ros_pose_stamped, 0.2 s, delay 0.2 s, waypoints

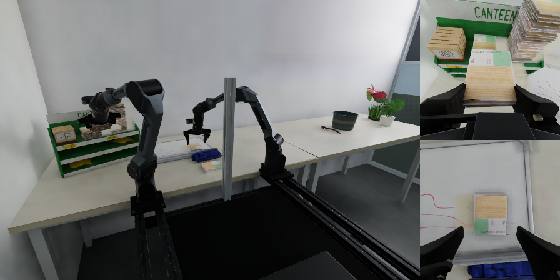R 405 -46 61, 30 -1 -95, -6 -100 -1, 99. L 304 449 239, 71 20 -68, 29 -96 2, 69. Camera -714 328 519, 86 -36 -36, -38 -93 1
right_pose: {position: {x: 0.4053, y: -0.0459, z: 0.0606}, orientation: {x: 0.988, y: -0.030, z: 0.152, w: 0.002}}
right_gripper: {position: 0.0992}
left_pose: {position: {x: 0.3037, y: 0.4486, z: 0.2389}, orientation: {x: -0.905, y: -0.138, z: -0.399, w: 0.050}}
left_gripper: {position: 0.0693}

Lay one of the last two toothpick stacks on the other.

right_pose: {position: {x: 0.4071, y: -0.0466, z: 0.0606}, orientation: {x: 0.988, y: -0.030, z: 0.154, w: 0.004}}
right_gripper: {position: 0.0998}
left_pose: {position: {x: 0.3059, y: 0.4577, z: 0.2414}, orientation: {x: -0.901, y: -0.148, z: -0.403, w: 0.065}}
left_gripper: {position: 0.0588}
